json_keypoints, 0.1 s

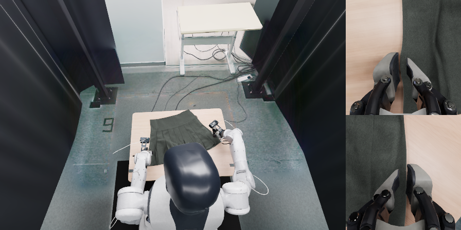R 555 -305 23, 53 41 -74, 61 -80 -1, 9. L 428 221 22, 56 -4 -83, -7 -100 0, 9. Camera -116 48 1390, 53 -2 -85, -6 -100 -1
{"right": {"points": [491.3, -354.4, 112.0, 546.7, -293.6, 23.4, 564.1, -316.5, 23.3]}, "left": {"points": [360.8, 226.2, 120.9, 427.1, 206.7, 21.7, 429.3, 235.8, 21.7]}}

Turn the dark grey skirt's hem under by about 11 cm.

{"right": {"points": [490.7, -357.3, 130.4, 551.0, -300.5, 43.0, 563.0, -316.6, 43.2]}, "left": {"points": [361.3, 229.5, 139.7, 429.4, 215.6, 41.4, 430.9, 235.5, 41.6]}}
